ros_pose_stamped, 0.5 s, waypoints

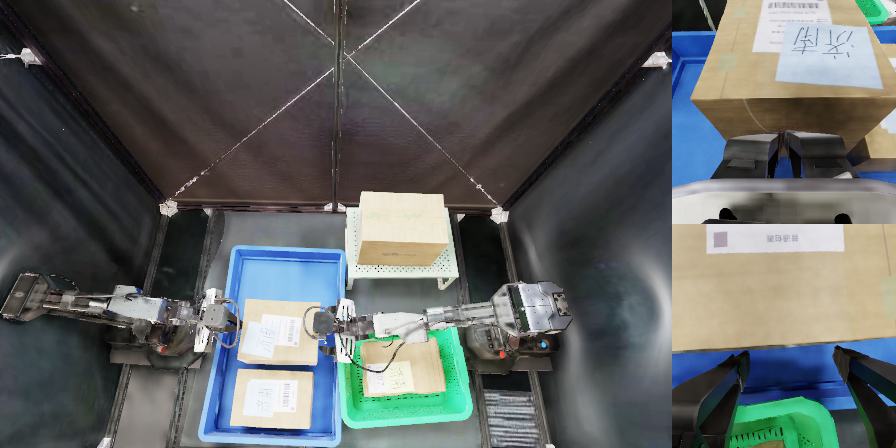R -14 27 154, 4 62 -78, 100 -5 1, 64. L -1 246 170, -3 -73 -68, -100 4 0, 0. Camera -166 8 1139, 44 -1 -90, 1 -100 2
right_pose: {position: {x: -0.0142, y: 0.0274, z: 0.1545}, orientation: {x: -0.681, y: -0.653, z: -0.244, w: 0.225}}
right_gripper: {position: 0.0642}
left_pose: {position: {x: -0.0009, y: 0.2464, z: 0.1698}, orientation: {x: 0.635, y: -0.662, z: 0.277, w: 0.286}}
left_gripper: {position: 0.0000}

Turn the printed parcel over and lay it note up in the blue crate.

right_pose: {position: {x: -0.0138, y: 0.0354, z: 0.1235}, orientation: {x: -0.674, y: -0.649, z: -0.261, w: 0.237}}
left_pose: {position: {x: 0.0007, y: 0.2425, z: 0.1245}, orientation: {x: 0.631, y: -0.665, z: 0.284, w: 0.280}}
